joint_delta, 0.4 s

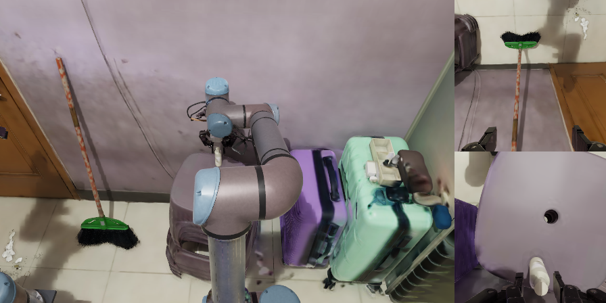R joints 97 -72 92 -110 -90 8, 579 -194 682, 0 0 -100, 1 100 0, 38. L joints 71 -127 111 -103 -81 -14, 375 454 953, 52 -2 -85, 2 100 0, 88. Camera -296 -270 1717, 64 3 -77, 5 -100 0

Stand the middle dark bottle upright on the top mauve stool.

R495486476539500495499
